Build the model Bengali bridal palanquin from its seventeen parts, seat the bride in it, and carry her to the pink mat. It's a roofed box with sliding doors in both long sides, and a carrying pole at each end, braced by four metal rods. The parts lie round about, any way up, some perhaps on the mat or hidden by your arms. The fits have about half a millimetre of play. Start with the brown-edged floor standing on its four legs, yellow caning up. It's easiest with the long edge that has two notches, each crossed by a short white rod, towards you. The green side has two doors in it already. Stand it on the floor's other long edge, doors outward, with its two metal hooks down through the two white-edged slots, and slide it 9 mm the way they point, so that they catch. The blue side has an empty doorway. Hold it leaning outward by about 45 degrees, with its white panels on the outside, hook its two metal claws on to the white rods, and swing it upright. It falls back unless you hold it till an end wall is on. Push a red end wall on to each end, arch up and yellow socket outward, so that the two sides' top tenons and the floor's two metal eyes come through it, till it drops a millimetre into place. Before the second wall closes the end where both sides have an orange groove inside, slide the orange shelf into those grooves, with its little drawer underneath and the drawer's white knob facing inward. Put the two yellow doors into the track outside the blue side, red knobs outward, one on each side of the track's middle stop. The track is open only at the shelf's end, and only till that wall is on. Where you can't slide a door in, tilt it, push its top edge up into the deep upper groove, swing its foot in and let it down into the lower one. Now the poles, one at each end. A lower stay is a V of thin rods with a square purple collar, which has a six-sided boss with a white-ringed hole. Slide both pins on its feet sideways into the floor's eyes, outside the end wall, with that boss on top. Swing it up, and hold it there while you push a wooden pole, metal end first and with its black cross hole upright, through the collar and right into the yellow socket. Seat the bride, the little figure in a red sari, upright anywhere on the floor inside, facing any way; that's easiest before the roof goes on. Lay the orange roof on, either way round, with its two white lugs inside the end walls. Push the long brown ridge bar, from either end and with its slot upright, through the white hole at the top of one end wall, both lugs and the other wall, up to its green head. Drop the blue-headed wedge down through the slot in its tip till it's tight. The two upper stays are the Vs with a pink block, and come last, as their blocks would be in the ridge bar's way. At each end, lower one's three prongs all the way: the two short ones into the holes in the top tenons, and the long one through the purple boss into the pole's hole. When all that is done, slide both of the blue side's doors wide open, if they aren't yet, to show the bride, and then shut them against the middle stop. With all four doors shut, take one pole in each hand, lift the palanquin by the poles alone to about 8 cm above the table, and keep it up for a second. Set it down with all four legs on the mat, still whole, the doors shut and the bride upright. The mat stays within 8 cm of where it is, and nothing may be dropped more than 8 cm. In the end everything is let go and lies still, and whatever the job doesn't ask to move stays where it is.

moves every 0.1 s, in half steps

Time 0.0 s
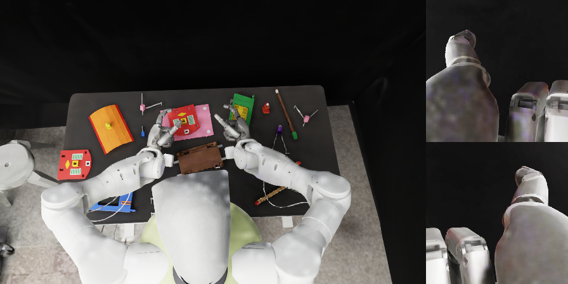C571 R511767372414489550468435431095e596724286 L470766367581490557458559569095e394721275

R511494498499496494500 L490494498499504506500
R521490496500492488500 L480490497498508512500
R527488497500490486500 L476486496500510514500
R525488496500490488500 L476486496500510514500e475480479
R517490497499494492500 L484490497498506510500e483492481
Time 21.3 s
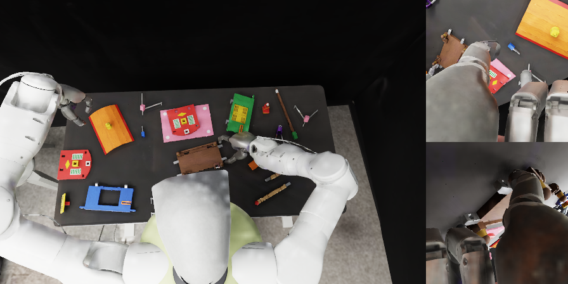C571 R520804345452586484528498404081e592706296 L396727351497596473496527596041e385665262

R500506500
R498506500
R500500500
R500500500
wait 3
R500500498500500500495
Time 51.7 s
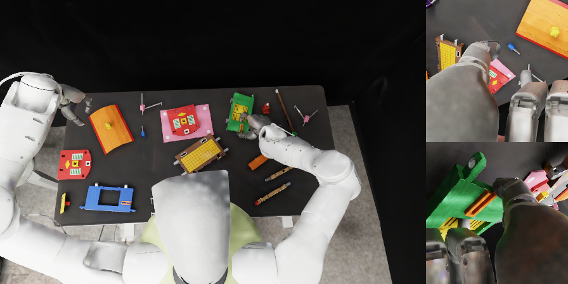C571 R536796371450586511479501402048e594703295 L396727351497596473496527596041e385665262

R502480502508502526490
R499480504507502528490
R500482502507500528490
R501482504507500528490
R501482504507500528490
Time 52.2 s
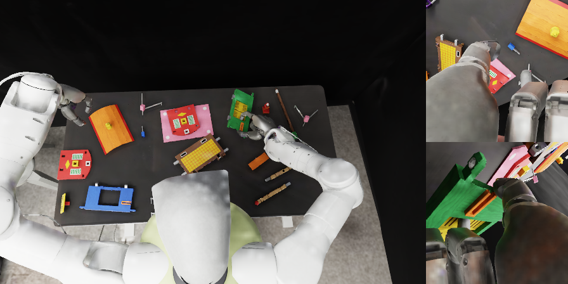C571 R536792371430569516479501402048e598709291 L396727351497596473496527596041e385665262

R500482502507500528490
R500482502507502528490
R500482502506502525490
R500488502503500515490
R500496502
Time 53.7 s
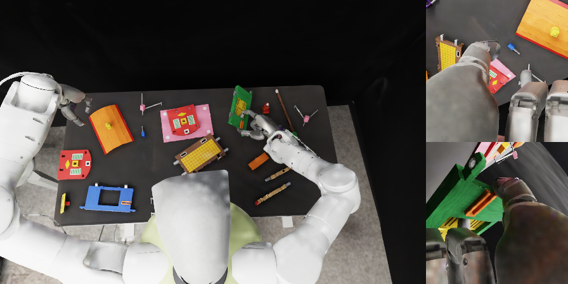C571 R535787371416552518479500402048e598714289 L396727351497596473496527596041e385665262

R484476499498498512490
R484476499498496512490
R486476500498496512490
R486478501498498512490e506510491
R490484500499498508490e506514489 Le506488499
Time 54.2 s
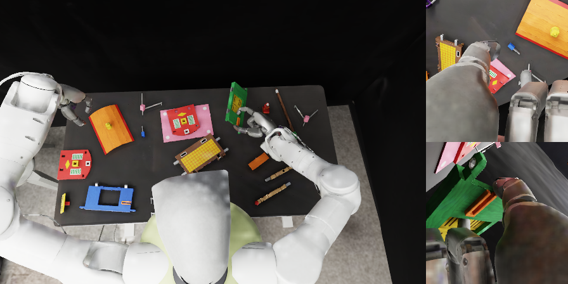C571 R531781371411543515482496402048e599715288 L396727351497596473495527596041e385665262

R490486498497498508490 Le506486499
R488480500496498509490
R486476500498496512490
R486476500498496512490
R484478499496496511490
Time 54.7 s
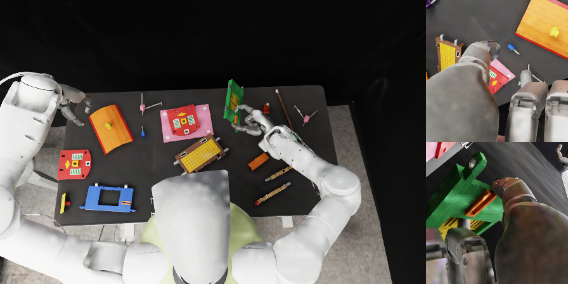C571 R528775371407534512485492401048e599716287 L396727351497596473495527596041e385664263

R484478497496496511490e504514491
R490484498499498508490e504516489
R492488499497498508490
R486480498496496511490
R486476498496496513490
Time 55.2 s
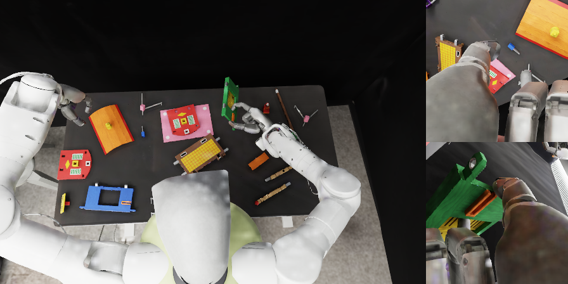C571 R525770371404525508488488401048e600718286 L396727351497596473495527596041e386664263

R486476498496496511490
R484476497496496511490 Le504490499
R486478498496498511490e500516490 Le506490499
R486480498496496511490e500520488
R489480496494496513490
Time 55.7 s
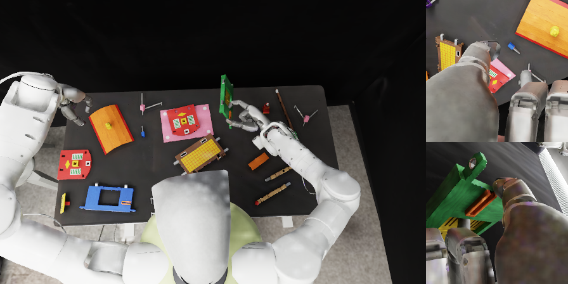C571 R522764371401516505492484402048e599720285 L396727351497596473496526596041e386663263

R487476496493496515490
R487476496495496515490
R487478496496494513490
R487478496494494513490
R487476494493494517490e495520491
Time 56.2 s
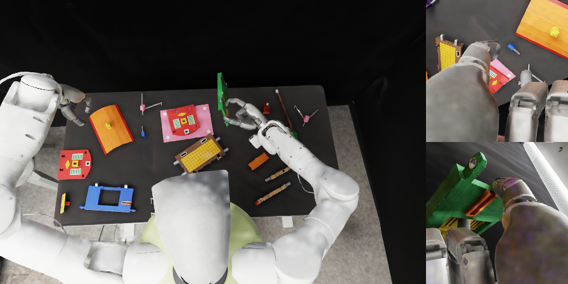C571 R518757370400501500500478402048e599721285 L396727351497596473495527596041e386662263

R487476494493494519490e496526489
R489480494491496517490
R487476494491494517490
R487476492491492519490
R487476492490492521490
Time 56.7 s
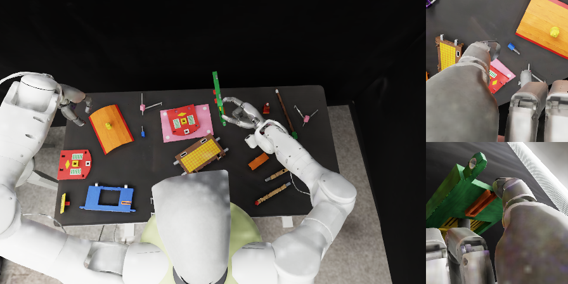C571 R515751368401486496508472404048e597724284 L396727351497596473495527596041e386662263

R493486493493496515490e494524491
R493486493493496517490e492528486
R490482488488492524490
R490482490490492521490
R490484490488492522490
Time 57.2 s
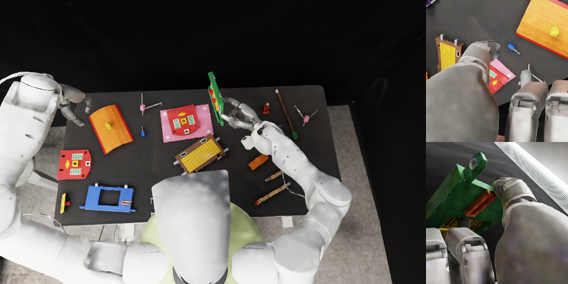C571 R513746366406466492520465408048e595730282 L396727351497596473495527596041e386662263

R490480486485490530490
R491484484484490534490e480538484
R493486484484490534490e479542482
R491490482482490531490
R493490484482490531490
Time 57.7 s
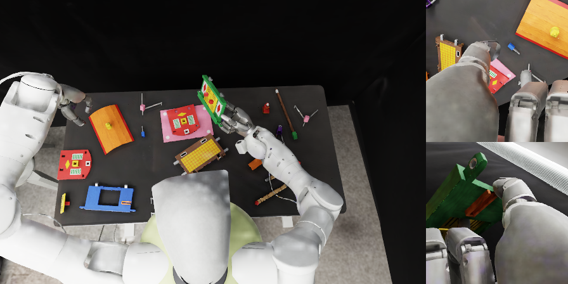C571 R511742362422438492539461417048e590737280 L396727351497596473495527596041e386662263

R493494484482490533490
R495494485482490533490e477536480
R495496485480490531490e478536476
R495498485480490531490
R494498487480490531490
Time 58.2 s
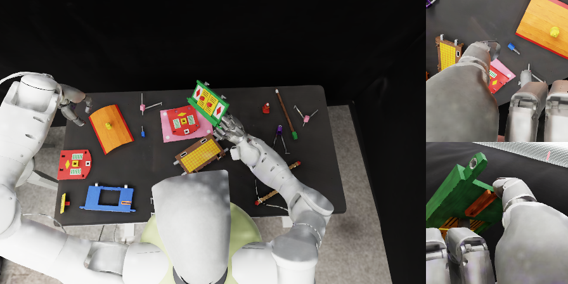C571 R510741359444417500558461428048e585744276 L396727351497596473495527596041e386662263

R494498487478490531490
R494500489478490531490
R494500489479490529490e483522483
R492502490477488528490e487520481
R491504492477488528490
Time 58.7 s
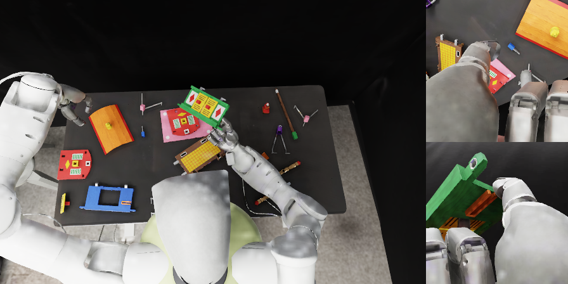C571 R509741357468406515574466442048e582749272 L396727351497596473495527596041e386662263

R491504492475488526490
R491504492475488526490
R489506494473488524490
R489508496473488524490
R488510498472488521490
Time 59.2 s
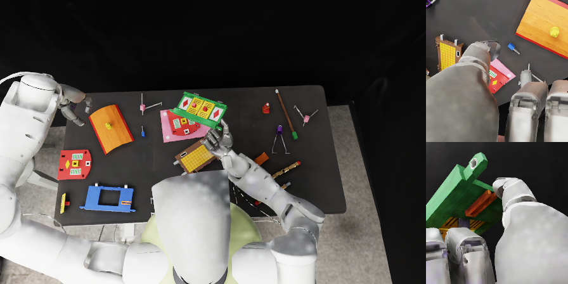C571 R506742356488408537587472459048e581751269 L396727351497596473495527596041e386662263

R484508499470488519490
R484510501470486519490
R485512503471486517490
R485514505471486515490
R485514505471484515490
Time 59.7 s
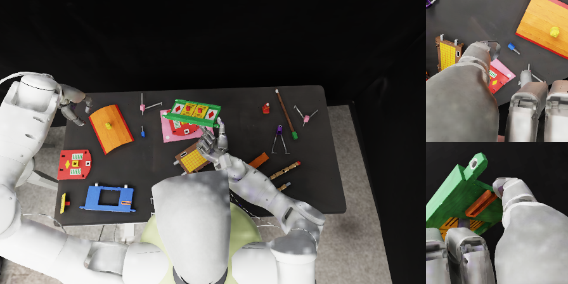C571 R502746357496421561595478477048e582752267 L396727351497596473495527596041e386662263

R485516505469484513490
R485516505468484511490
R487518506468482511490
R489520506468482509490
R493514505479488504490 L510508500498498498500
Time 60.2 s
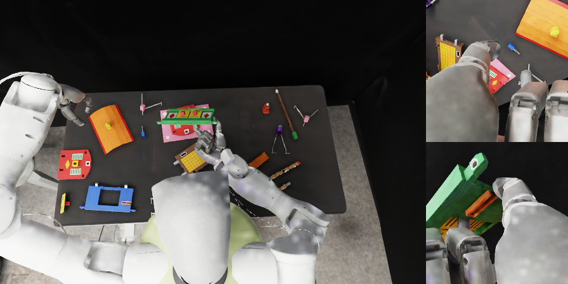C571 R499751359491441580598483498048e584750266 L397727351498596473495527596041e386662263

R496506501489494502490 L518514501496498497500
R496504501491494503490 L522516500494496497500
R498506502492494501490 L522516500495496495500
R498504502492494501490 L522516500495496495500e512492514
R496504501491494503490 L522516502495496495500e514490515
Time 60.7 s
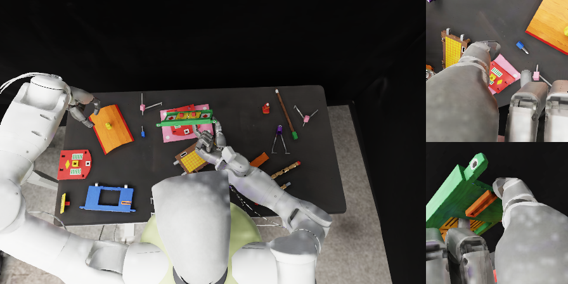C571 R498753360488448585599484505048e586750266 L403731351503595469493531595041e388662266

R496504501491494503490 L522516502495498495500
R498502500494498501490 L512512500
R500502500494498501490 L514510500496498497500
R498506500492494501490 L520514502495496495500
R498506502492494501490 L522516502495496495500
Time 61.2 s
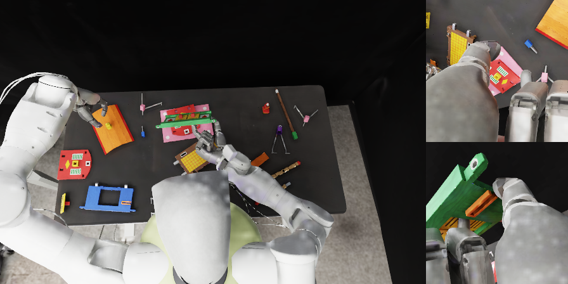C571 R498754360484455588598485510048e587749266 L408735352508593465493535593041e390662269

R498506502492494501490 L522516502495496495500e516492515
R498506500492494501490 L522516500495496495500e518490515
R498504500492494501490 L522514502494496497500
R498504502492494501490 L522516502495496495500
L512510500
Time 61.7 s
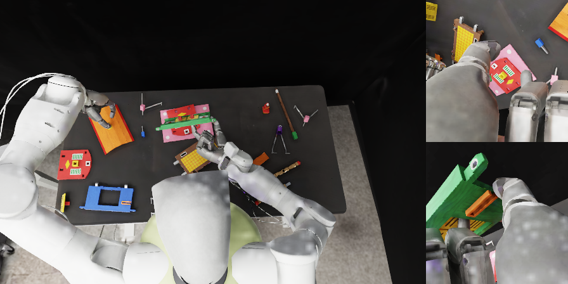C571 R497756361480462590598486516048e588748267 L414738352513591461491540591041e393662273

R498502500494496501490 L512512500496498497500
R498506500492496501490 L520514502494496497500
R500506500492494501490 L522516500495496495500
R500506500492494501490 L522516500495496495500
R498504502492494499490 L522518502495496495500e519494518
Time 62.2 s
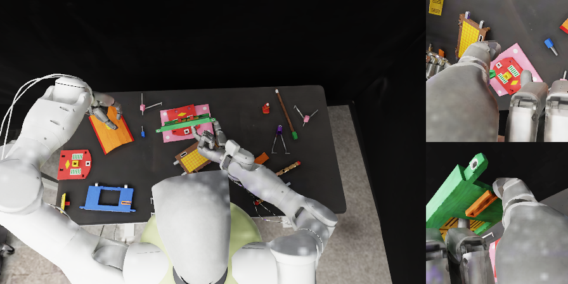C571 R497757361476469592597487521048e589747267 L419742352519589458490544589041e394663275

R498506502490494498490 L522518502495498495500e521494518
R500506500492494501490 L522514502495498495500
L514510500
R500502500494498499490 L514510500496498497500
R498504500492496499490 L520514500496496497500
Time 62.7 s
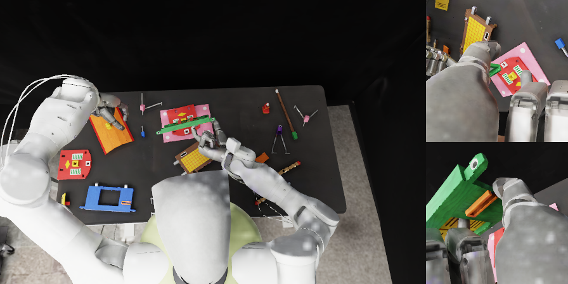C571 R497759361472476593596488526048e590746268 L424745352523586455490548587041e397663279

R498504500492494501490 L522516500495496495500
R500506500492494501490 L522516502495496495500
R500506500492494499490 L522518500495496495500
R500506500490494498490 L522518500495496495500
R500506500490494498490 L522516502495496495500e519502518
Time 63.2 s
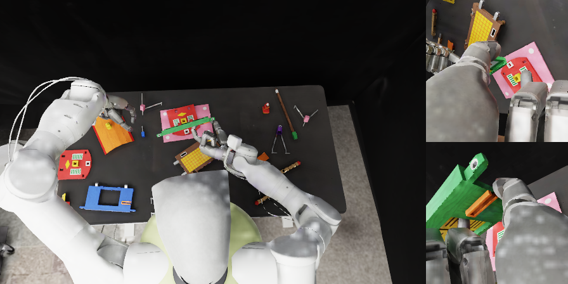C571 R496761361466484593594490532048e591745269 L430750353529583452489552584041e399665282

L514510500e516496513
R500502500496498499490 L514510500496500497500
R500504498492496501490 L520514502495498495500
R500506498492494501490 L524516500495496495500
R502506498492494499490 L522516500495496495500
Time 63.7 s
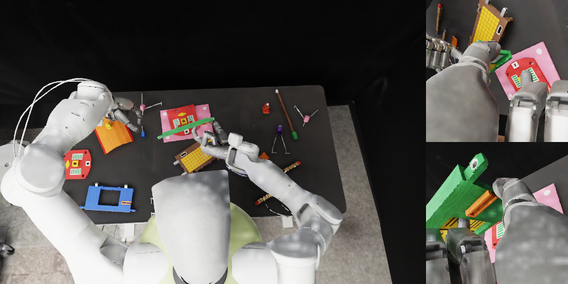C571 R497762361462491592592491537048e592744270 L436753353534580450489556582041e402667285

R502504498490494498490 L522516500495496495500
R500504500490494498490 L522518500495496495500
R500506500492494499490 L522518502495496495500
L512510500
R500502498496496499490 L514510500496498497500
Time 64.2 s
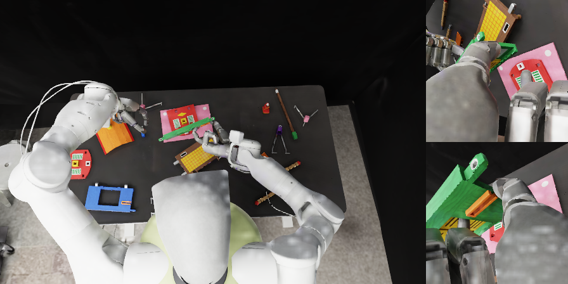C571 R497764360458498591590492542048e593742271 L441756353539576448489560580041e404669288

R501504496492494499490 L520514502495498495500
R502506498490494498490 L522518500493498495500
R502504498492494499490 L524516500495496495500
R502504498492494497490 L524516500495496495500
R502506498491496496490 L522516500495496495500
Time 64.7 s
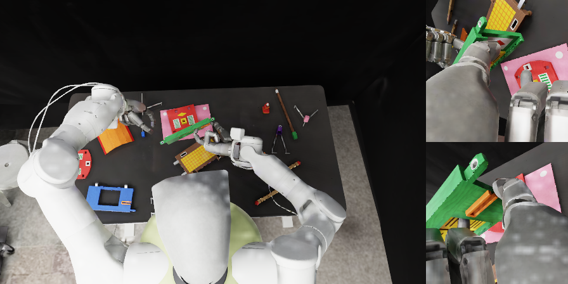C571 R497765360453506588588494547048e593741272 L447760354544572446490564576041e407673291

R501506496490496498490 L522518500495496495500e518508513
L512510500e516502511
R502502498496496499490 L514510500496500497500
R502504498494494499490 L520514502495498495500
R503504496492494499490 L525518498493496495500
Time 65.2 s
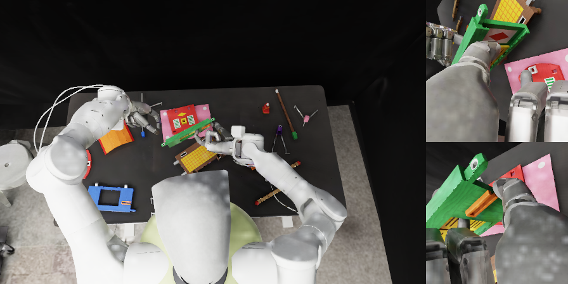C571 R498766359449512585586495551048e594740273 L452764354549567444491567573041e410675294

R503504496491494496490 L522516500495496495500
R503506496491494496490 L522516500495498495500
R503506496492494499490 L522518500495496495500
R503506496492494499490 L524518500495496495500
R500502498494496499490e508482514 L514510500
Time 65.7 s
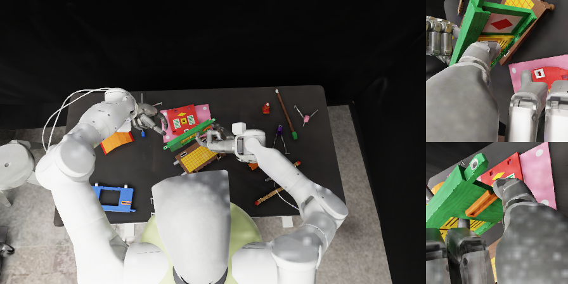C571 R498768358445520581583497556048e594738275 L458768354553563443491571570041e413679296

R500504498496498499490e510480514 L514510500496498497500
R504508499496498499490 L518514501495496495500
R503510496494496499490 L521516498495498495500
R501508496494496499490 L518514499494498497500
R500506498496496499490 L518512501494498497500
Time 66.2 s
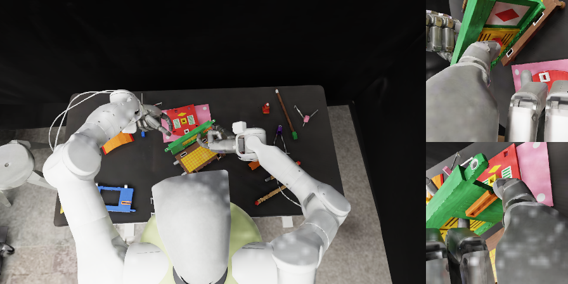C571 R499770358443525578581499559048e595735277 L462771355557558442492574567041e415683298

R500506498496496499490e504482513 L516512499496498497500
R500506498e505480515 L514510499496498497500
R502504500498500500490 L512510500496498497500
R500504498496498499490 L510508500
R500504498 L508508499498498498500
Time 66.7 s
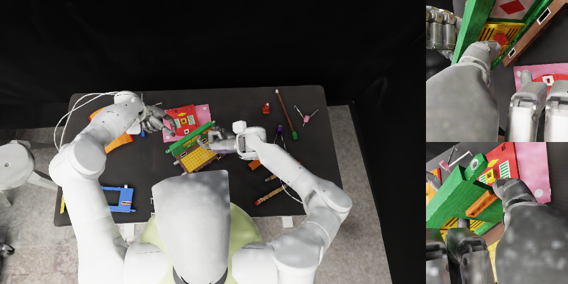C571 R499771357442528576579500561048e596732279 L466773355560555442493576565041e417686299

R500504500498498500490 L508506499
R500506500e502486511 L504504499
R498506500e504484511
R500506502
R500506500
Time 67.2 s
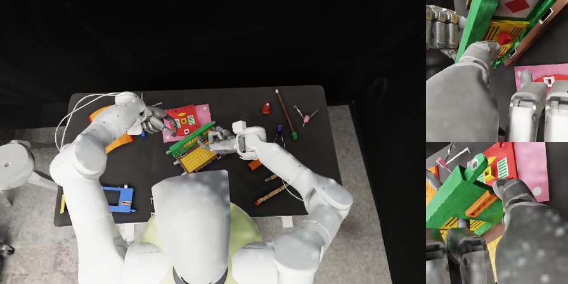C571 R499773357441528576579500562048e596730281 L467773355560555442493576565041e417686299

R500506500
R500506500
R498506500e501488508
R498506500e500486510
R502506502
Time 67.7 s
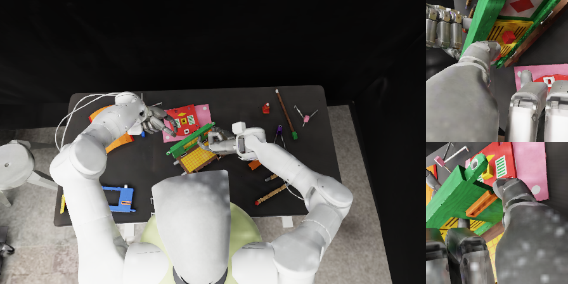C571 R499775357441528576579500562048e596729282 L467774355560555442493576565041e417686299

R500506500
R498506500
R498506500
R500506500
Le509498504
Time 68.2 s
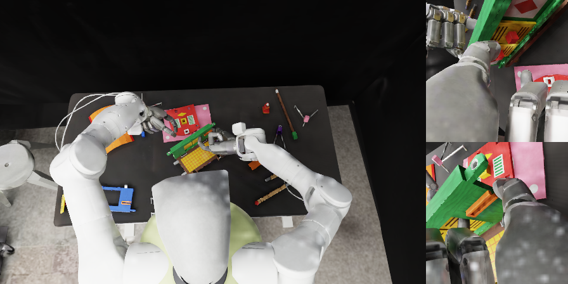C571 R500777357441528576579500561048e595730282 L467774355560555442493576565041e417686299

Re501490506 Le509498504
Re501490506
hold
hold
hold
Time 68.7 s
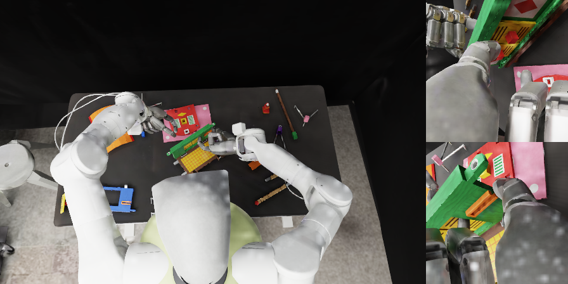C571 R499777357441528576579500561048e596729283 L467774355560555442493576565041e418686300

hold
hold
hold
R498494498
R499490494500500502490
R499494496
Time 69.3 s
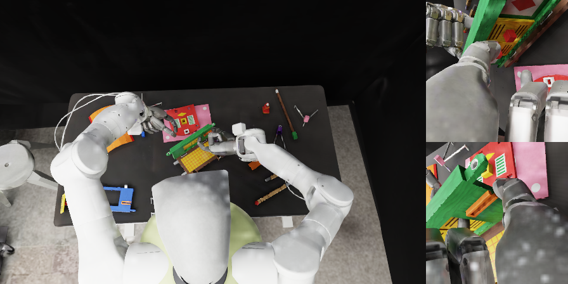C571 R499776356441528576579501561048e596728282 L467774355560555442493576565041e418686300

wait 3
R500502500
R500506500
R500508500
R498508500
R498506500
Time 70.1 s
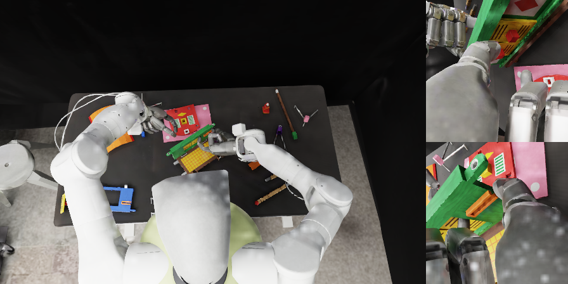C571 R499777356441528576579501561048e596729282 L467774355560555442493576565041e418686300

R500506500
R500508500
R500506498
R500500500
hold
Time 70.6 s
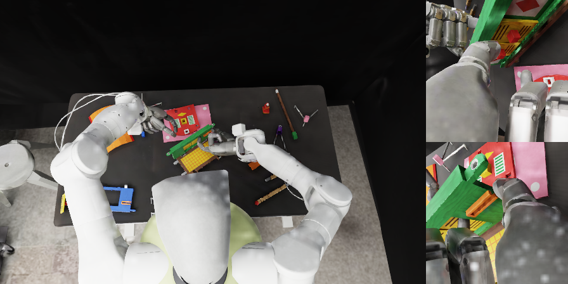C571 R499777356441527576579501561048e595729282 L467774355560555442493576565041e418686300

hold
hold
hold
R500502498
R501500496
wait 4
R500504500
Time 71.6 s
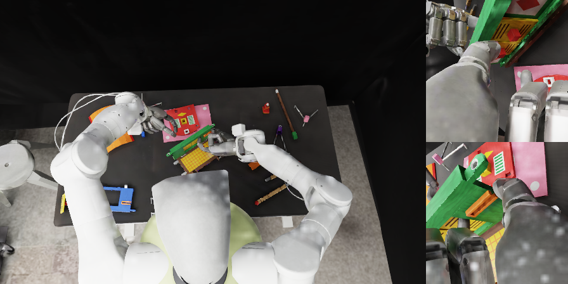C571 R499777356441528576579501561048e596729282 L467774355560555442493576565041e418686300

R500506500
R500508500
R500508500
R500506500
R500506500
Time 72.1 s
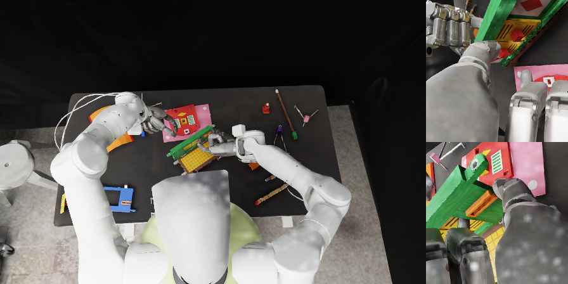C571 R499779356441528576579501561048e595729282 L467774355560555442493576565041e418686300

R498506500
R498506500
R500506500e499492508
R500506500e499490508
R500500500
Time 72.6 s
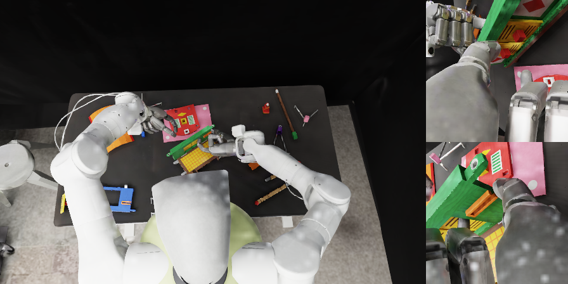C571 R499780356441527576579501561048e595729283 L467774355560555442493576565041e418686300

hold
hold
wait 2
R502502500502500502490
R506500501
R506500501
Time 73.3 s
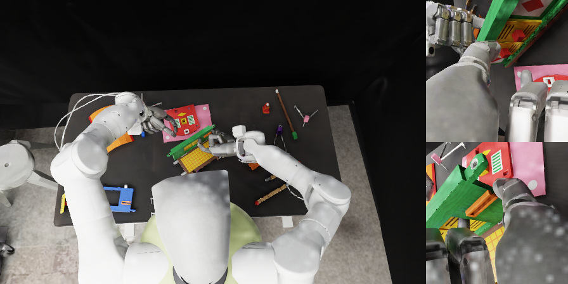C571 R499780356440526576579502561048e595729283 L467774355560555442493576565041e418686300

R506502503
R505500505
R505500505
R507502505
R507502505
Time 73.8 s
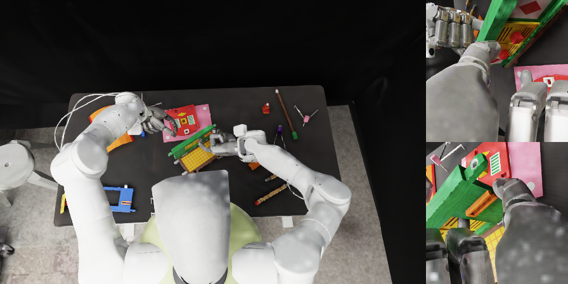C571 R500780357440526576579502562048e595728283 L467774355560555442493576565041e418686300

R507500505
R506500503
hold
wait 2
R498502500
R496502497
